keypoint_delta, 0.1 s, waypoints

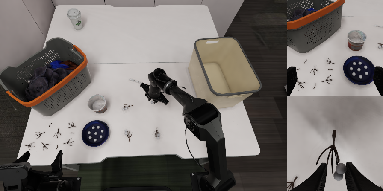R 76 798 408, -1 100 2, 78 2 -63, 24. L -310 598 95, -3 47 88, 100 2 2, 100. Camera 866, 3 88 48, 100 -3 0

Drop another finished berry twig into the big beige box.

R537434499494494524485502529 L500500500
